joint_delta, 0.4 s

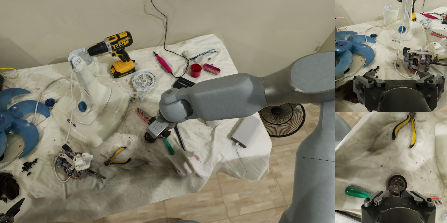R joints -134 -72 82 100 40 -21 -36, 464 22 28, 16 27 -95, 77 56 29, 14. L joints 143 -52 -113 -120 -52 34 51, 299 475 165, 75 -28 -60, -36 -93 -1, 102. Camera 95 33 846, 50 -10 -86, -19 -98 0

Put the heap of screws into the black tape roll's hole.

R545497470434431653393501
